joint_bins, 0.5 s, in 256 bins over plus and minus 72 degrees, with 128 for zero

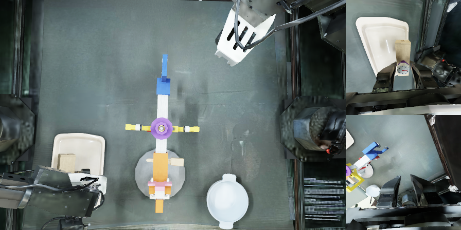R joints -29 -2 -5 1 87 5, 175 -132 267, 6 14 -99, 84 -54 -3, 27. L joints -22 10 24 -11 85 74, -123 250 78, 1 53 -85, 5 85 53, 37. Camera -3 -2 699, 7 -5 -100, 0 -100 5

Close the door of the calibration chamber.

128 128 128 128 128 128 102 128 129 129 128 125 128 0
